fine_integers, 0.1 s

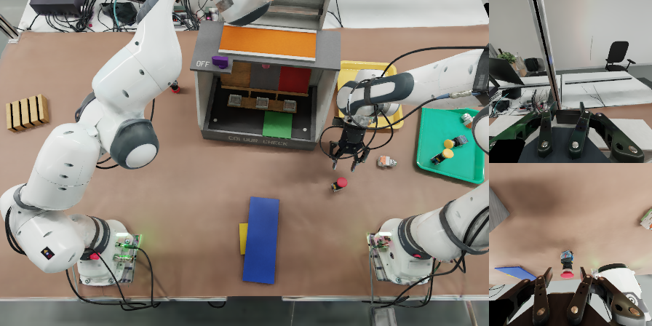R 243 -342 85, -69 10 -72, -15 -99 0, 60. L 715 -71 520, 88 -10 -47, -12 -99 0, 50. Camera -88 16 1042, 35 1 -94, 0 -100 -1
24315,-34208,8481,-28536,2138,11565,6044,71532,-7093,52006,26345,-1512,15874,5037

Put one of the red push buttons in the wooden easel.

24307,-34194,8478,-28545,2133,11567,6060,71542,-7286,51611,26354,-1564,15774,1002
